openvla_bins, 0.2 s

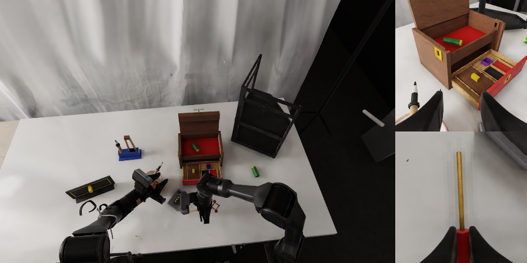R 19 317 1004, -5 62 79, -12 -78 61, 13. L -145 189 974, 60 -37 71, 76 52 -38, 39. Camera 1057, -1 -57 -82

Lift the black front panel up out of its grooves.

125 129 126 124 108 109 0 128 128 128 128 128 128 102
